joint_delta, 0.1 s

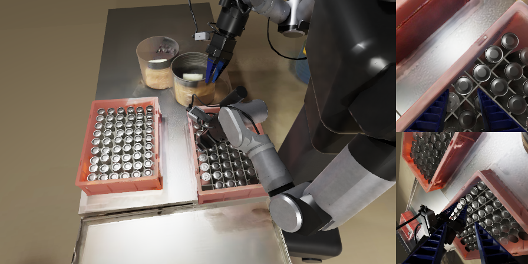R joints -10 -41 -4 -134 -68 90 -20, 318 -156 273, 34 49 -80, -45 -67 -60, 46. L joints -24 18 -48 -109 8 80 60, 330 -12 105, 43 -25 -87, -51 -86 0, 48. Camera 296 468 860, 6 -57 -82, -99 -10 0

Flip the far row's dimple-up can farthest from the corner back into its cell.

R500500500500500500500499 L487502488524504480486499
